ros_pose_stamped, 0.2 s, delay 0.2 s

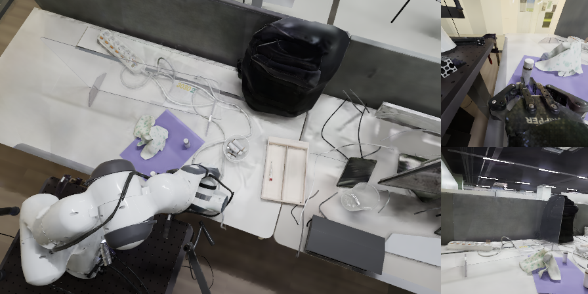R 314 -147 29, 9 93 -35, 100 -9 1, 21. Camera 172 -488 1243, 29 10 -95, 32 -95 0
pose: {position: {x: 0.3142, y: -0.1468, z: 0.0288}, orientation: {x: -0.604, y: -0.556, z: -0.426, w: 0.381}}
gripper: {position: 0.0212}

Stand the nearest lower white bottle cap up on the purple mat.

pose: {position: {x: 0.3113, y: -0.1469, z: 0.0228}, orientation: {x: -0.606, y: -0.557, z: -0.418, w: 0.385}}
gripper: {position: 0.0497}
